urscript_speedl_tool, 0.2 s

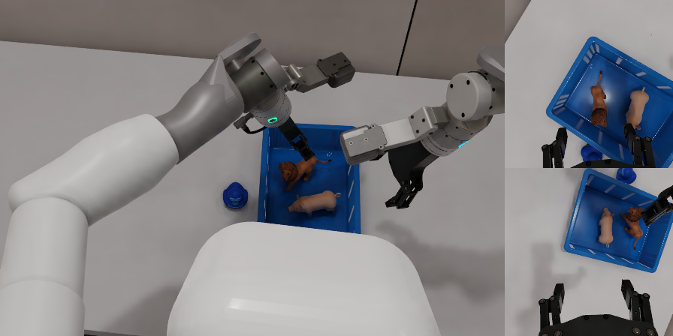R 201 917 577, -33 94 12, -27 -21 94, 71. L 70 974 699, 27 91 30, 53 12 -84, 72. Camera 1132, 0 84 55, 100 0 0

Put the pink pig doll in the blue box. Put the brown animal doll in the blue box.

halt
